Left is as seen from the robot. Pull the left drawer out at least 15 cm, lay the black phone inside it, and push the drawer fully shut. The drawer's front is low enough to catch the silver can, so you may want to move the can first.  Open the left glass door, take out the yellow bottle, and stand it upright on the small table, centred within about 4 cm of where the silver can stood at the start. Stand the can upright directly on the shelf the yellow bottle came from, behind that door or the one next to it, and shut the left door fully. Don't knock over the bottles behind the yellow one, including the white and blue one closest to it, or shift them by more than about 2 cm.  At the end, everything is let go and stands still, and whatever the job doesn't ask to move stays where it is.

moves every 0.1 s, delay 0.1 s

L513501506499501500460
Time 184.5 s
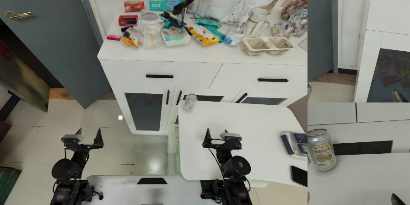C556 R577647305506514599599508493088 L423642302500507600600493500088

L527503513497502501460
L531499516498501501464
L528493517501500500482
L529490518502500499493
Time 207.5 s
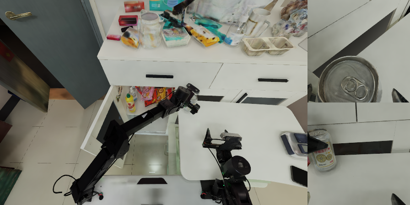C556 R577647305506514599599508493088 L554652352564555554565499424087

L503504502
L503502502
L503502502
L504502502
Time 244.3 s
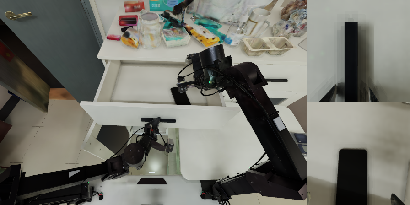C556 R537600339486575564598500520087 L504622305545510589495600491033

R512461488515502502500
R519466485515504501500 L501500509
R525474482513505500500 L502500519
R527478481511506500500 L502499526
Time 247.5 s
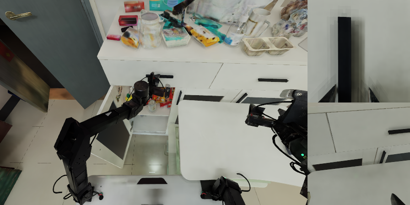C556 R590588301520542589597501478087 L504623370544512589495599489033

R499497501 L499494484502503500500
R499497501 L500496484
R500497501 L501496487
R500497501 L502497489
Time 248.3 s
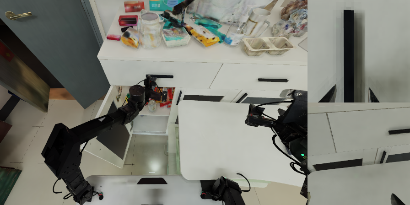C556 R590588301520542589598501478087 L501622363543511590495599490033

R501497501 L503497493
R500497501 L504497495
R500497501 L504498496
R500497501 L504499496
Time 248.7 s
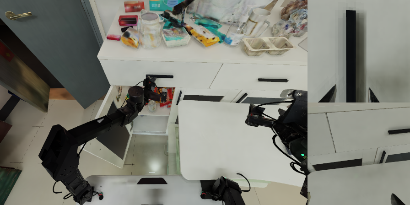C556 R590588301520542589597501478087 L500621362543511590495599490033

R499497501 L504499496
R499497501 L504498496
R500497501 L504498496
R500497501 L505498497
R500497501 L505499497
R501497501 L505498497
R501497501 L504498497
R500497501 L504499497
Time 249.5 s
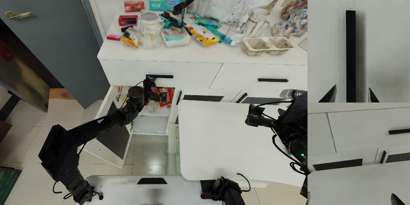C556 R590588301520542589598501478087 L500621362543511590495599490033

R499497501 L504499497
R499497501 L504499497
R500497501 L504499497
R501497501 L505499497
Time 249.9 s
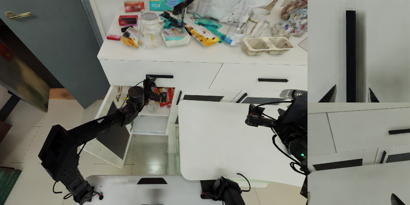C556 R590588301520542589598501478087 L500621362543511589495599490033

R500497501 L504499498
R500497501 L502499499
R501497501
R500497501
R500497501 L498504498498497496540
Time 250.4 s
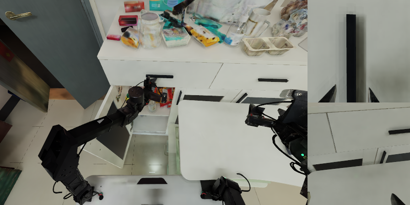C556 R590588301520542589598501478087 L501621361544511589495599491033

R501497501 L496510496497494492540
R500497501 L491517495495491488540
R500497501 L489519494494488485522
R500497501 L487521495493487483509
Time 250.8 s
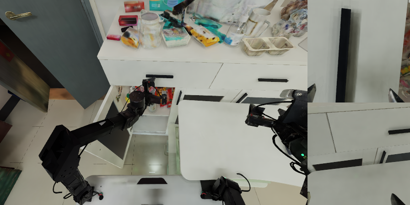C556 R590588301520542589598501478087 L499625359538510592505599487082

R500497501 L488522495493487482500
R500497501 L487525495493486483500
R500497501 L487525494493486483500
R500497501 L487525494493486483500
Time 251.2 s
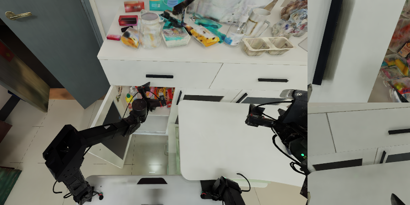C556 R590588301520542589598501478087 L494633356524510597528595483087

R500497501 L487525495493486483500
R500497501 L487525494493487483500
R500497501 L486526494493487483500
R500497501 L487527495494486483500
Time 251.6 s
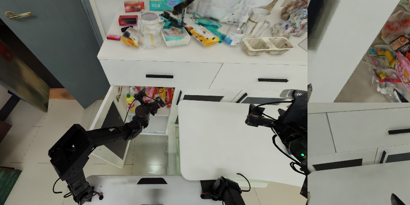C556 R590588301520542589598501478087 L490641354510514599549585483087

R500497501 L487528496495486483500
R500497501 L487528498496486483500
R500497501 L487528500497485483500
R500497501 L488528502499485483500
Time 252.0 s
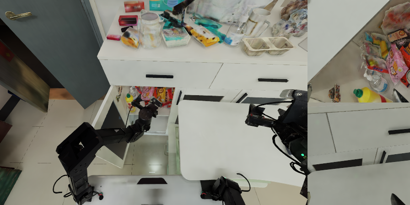C556 R590588301520542589598501478087 L485650352497518598568572489087

R500497501 L489528503501485482500
R500497501 L489527506502485482500
R500497501 L489527507503485483500
R500497501 L489527508504485483500
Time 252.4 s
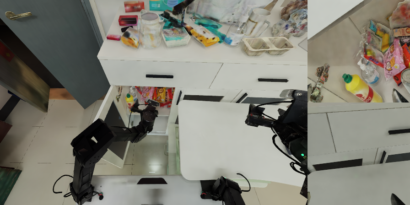C556 R590588301520542589598501478087 L482660354483518597582556504087

R501497501 L488528508504485484500
R501497501 L488527508504485484500
R500497501 L488527508504485484500
R500497501 L488529507503485484500
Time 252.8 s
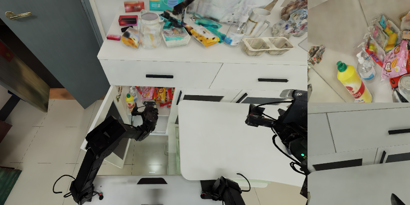C556 R590588301520542589598501478087 L479669356471517594589540520087

R500497501 L487531507503484485500
R500497501 L487532506503484485500
R500497501 L487532506503484485500
R500497501 L485532509502484487500
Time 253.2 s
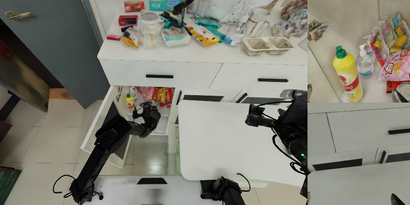C556 R590588301520542589598501478087 L476680361456519588590516541087

R500497501 L483533511502483488500
R500497501 L481532514501484492500
L482528513500485496500
L484522510500488499500
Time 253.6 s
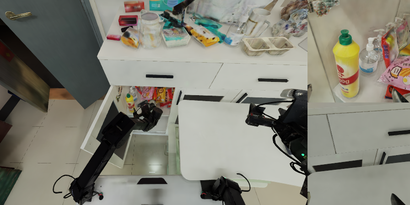C556 R590587301520541589598501478087 L471690367444524579582501557087

L486517507499490501500
L488513506499492503500
L489511505499494503500
L490510503499494503500
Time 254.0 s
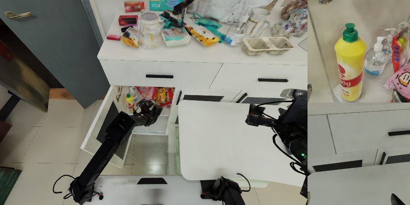C556 R590587301520541589598501478087 L468695371437525573576498565087

L491508502499495503500
L491508501498495503500
L492508501498495503500
L491508501499495504500
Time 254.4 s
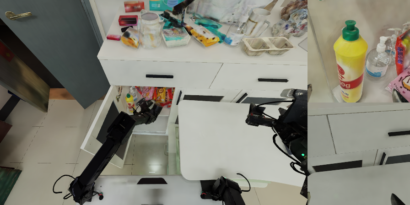C556 R590587301520541589598501478087 L466697374434525571573498569087

L491507500499496504500
L493505498499497504500
L495503497499498503500
L495502496499498503500
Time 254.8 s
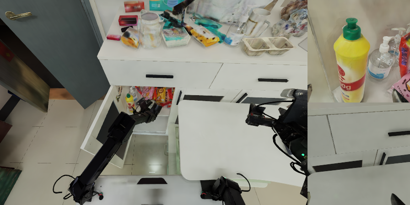C556 R590587301520541589598501478087 L465699375432525569571499571087

L495503496499498503500
L495502496499498503500
L496502497499498503500
L496502496499498504500
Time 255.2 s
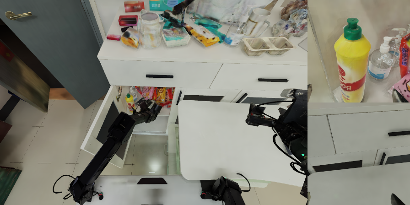C556 R590587301520541589598501478087 L465699375432525569571498571087

L495502496499499504500
L495503496498499504500
L496502497499499503500
L496501497499498503500
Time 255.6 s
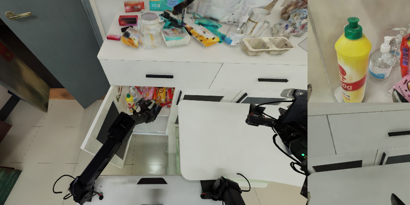C556 R590587301520541589598501478087 L465699375432525569571498571087

L496501497499498503500
L496502497499499503500
L496502496499499503500
L496502496499499503500
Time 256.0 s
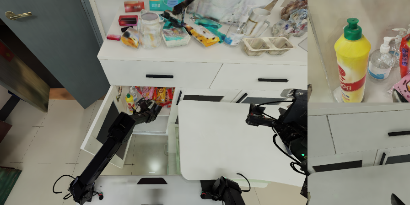C556 R590587301520541589598501478087 L465699375432525569570498571087

L496501497499498503500
L496501497499498503500
L496501497499499503500
L495502496498499504500
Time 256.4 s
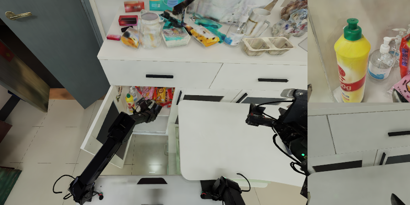C556 R590587301520541589598501478087 L465699375432525569570498571087

L496502497499499503500
L497500498499498503500
L497501497499498503500
L496502496499499503500
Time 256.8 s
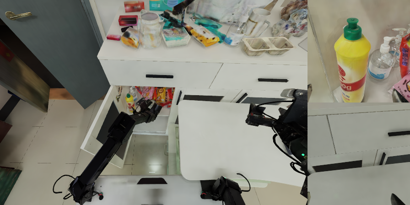C556 R590587301520541589598501478087 L465699375432525568570498571087

L495503496499499503500
L496502497499499503500
L497500498499499503500
L496500497499499503500
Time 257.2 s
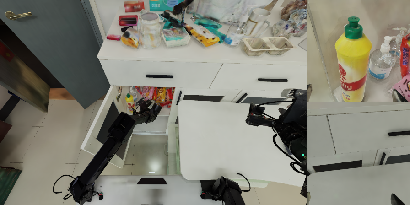C556 R590587301520541589598501478087 L465700375432525569570498571087

L496500497499498503500
L497500497499498503500
L496500497499499503500
L495502496499499503500
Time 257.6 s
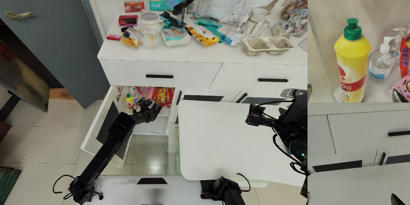C556 R590587301520541589598501478087 L465699375432525568570498571087

L496501497499499503500
L497499498499499503500
L497499498499499503500
L490502506499498503500
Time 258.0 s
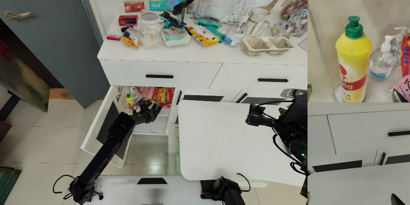C556 R590587301520541589598501478087 L464700375432525568571499571087

L482505514499498503500
L476509519499499503500
L474512520498500503500
L478511519
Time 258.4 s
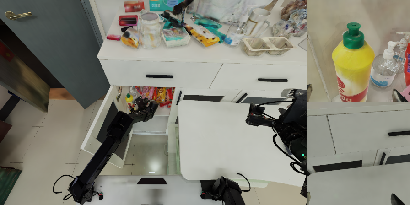C556 R590587301520541589598501478087 L458701380430524568570499572087

L482509517
L487508512
L489508509
L490508507
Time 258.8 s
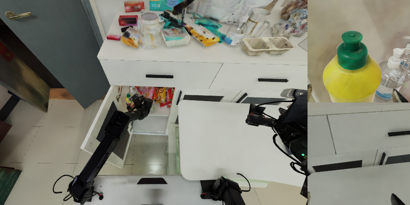C556 R590587301520541589598501478087 L452703386431524568570499572087

L492507506
L492506505
L493506503
L494507503
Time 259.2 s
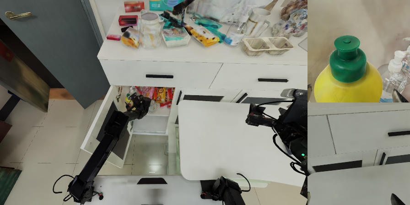C556 R590587301520541589598501478087 L449704389431524568570499571087

L494507503
L493507503
L494506502
L496505500
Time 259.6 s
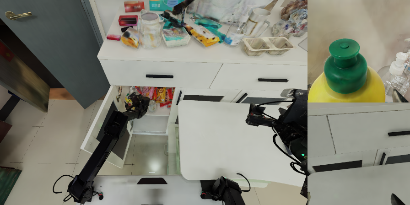C556 R590587301520541589598501478087 L447705391431524568570499571087

L498505498
L499505498
L499505498
L498505498
L498505498
L499505498
L499505498
L498505498
L498505497
L499505497
L499505497
L498505498
L498505498498499501460
L498505498498499501460
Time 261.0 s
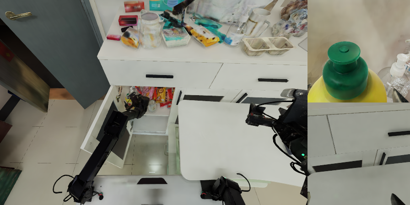C556 R590587301520541589598501478087 L447705392431524568570499571080

L498505497498499502460
L499506497498500501460
L498506497498499501460
L498506497498499501460
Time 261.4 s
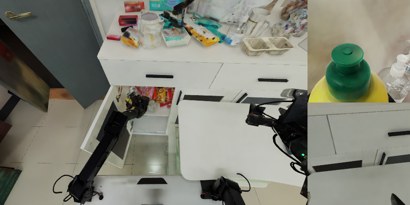C556 R590587301520541589598501478087 L447704392431524568570499571062

L500493497499500502490
L502479496
L507466494500500503490
L511453493502499504490
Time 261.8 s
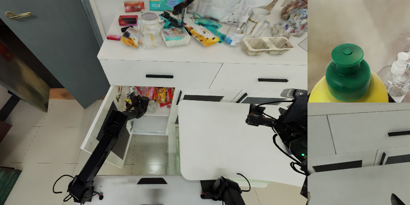C556 R590587301520541589598501478087 L447704391432526569571502570062

L518452488505500502490
L522457481507501500490
L523466477506501500490
L522471475505502501490
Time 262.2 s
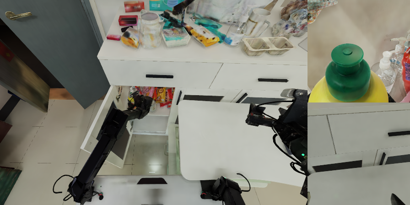C556 R590587301520541589598501478087 L456695385437526573577505564062

L519469474506503500490
L519466475507504499490
L511470487507502499490
L511470487506503499490
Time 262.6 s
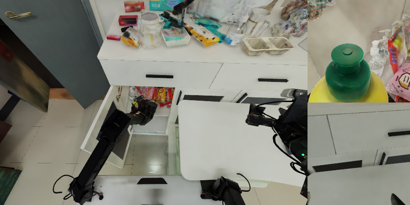C556 R590587301520541589598501478087 L465691375445527579583505556062

L513469480505506499490
L516467474506507499490
L514471485507504498490
L518464483506507497490
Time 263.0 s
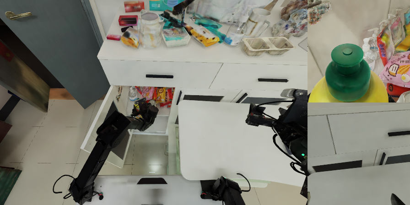C556 R590587301520541589598501478087 L471686367454527585589505546062

L520456475505512498490
L523443473506514499490
L529437477507516497490
L527433483506516496490
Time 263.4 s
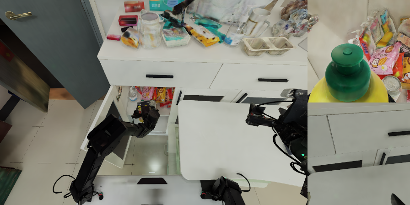C556 R590587301520541589598501478087 L480674357472527592596505527062

L522433486505515497490
L520434489504515498490
L519435489503515499490
L520436489503515498490
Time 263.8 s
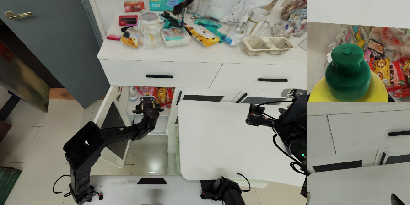C556 R590587301520541589598501478087 L490653352495526596600503505062

L522435488503516498490
L526435490504517497490
L530434491504518496490
L535441493504519496490
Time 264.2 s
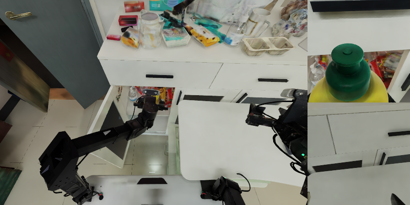C556 R590587301520541589598501478087 L499634347517528594598503482062

L537447495504520496490
L538458497504519496490
L538464499505518496490
L530472502505513496490
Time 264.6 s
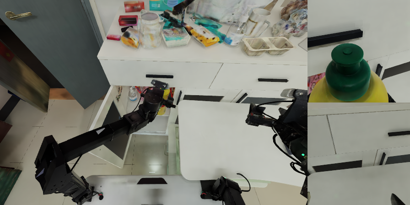C556 R590587301520541589598501478087 L513622345541529587590501457062

L531476503505512496490
L535475505505512495490
L536472505505513494490
L538471505506512493490
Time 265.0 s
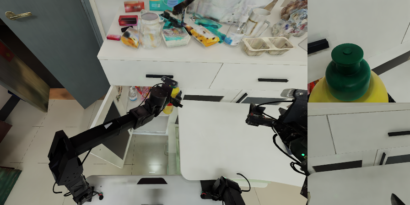C556 R590587301520541589598501478087 L525622347554531578582501443062

L539472507506511493490
L541473508506510493490
L527475505505507494490
L526475505506506493490
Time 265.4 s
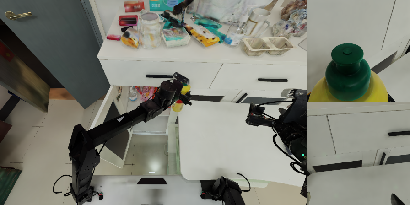C556 R590587301520541589598501478087 L538622349565530570574499432062

L532475509506506493490
L537474511507506492490
L534486506507506492490
L528496505507506492490
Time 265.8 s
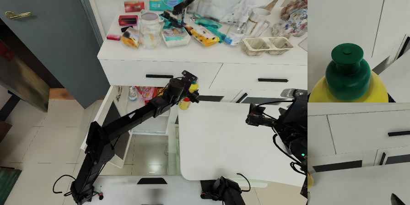C556 R590587301520541589598501478087 L550623353570529566569499428062

L517502504507503492490
L508500504507501491490
L502496502506500493490
L501503501502500497490
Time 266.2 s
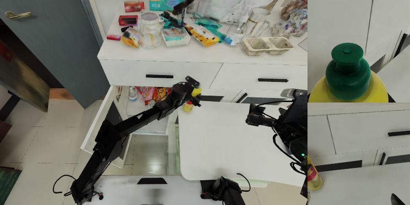C556 R590587301520541589598501478087 L555631354573525564566498425063

L500506500
L499511499499500502490
L499516498497501504490
L498519498496501505490
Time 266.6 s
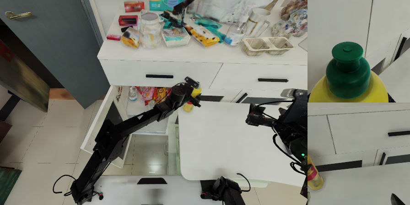C556 R590587301520541589598501478087 L555631354574521564566498425063

L498522498495500506490
L498523497495500506490
L497526497494500507490
L497529497493500508490
L496531497493500508490
L496533497493500509490
